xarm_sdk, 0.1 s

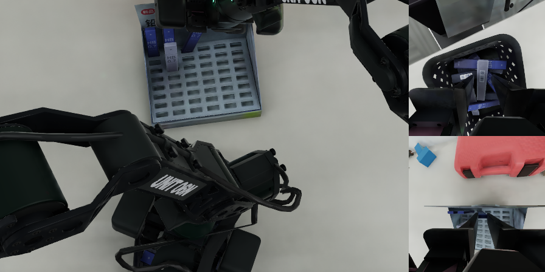R 493 -29 120, 40 29 -87, 13 -96 -26, 17. L 158 10 50, -8 13 -99, 38 92 9, 32. Camera -13 -13 838, 40 -2 -92, -2 -100 1
right.set_servo_cartesian([492.6, -29.4, 120.2, -163.1, -24.6, 0.4])
right.set_gripper_position(185)
left.set_servo_cartesian([157.5, 9.8, 49.9, 174.6, -7.0, 158.5])
left.set_gripper_position(339)

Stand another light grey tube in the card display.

right.set_servo_cartesian([492.0, -29.4, 119.1, -164.7, -24.4, 1.0])
right.set_gripper_position(0)
left.set_servo_cartesian([157.4, 9.9, 45.6, 174.9, -7.1, 158.3])
left.set_gripper_position(348)
